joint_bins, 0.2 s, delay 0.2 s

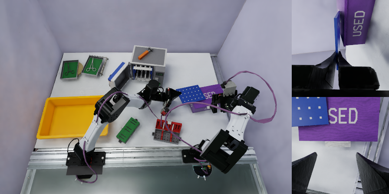R joints -41 65 47 -40 -35 -41, 247 -411 131, 69 15 -71, 20 -98 -1, 82. L joints -47 135 81 42 48 98, 334 -214 98, -11 -98 -15, -2 15 -99, 4. Camera -168 7 956, 49 -2 -87, -3 -100 1

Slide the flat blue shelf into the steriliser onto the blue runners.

130 128 126 135 130 131 252 119 83 78 131 81 119 0
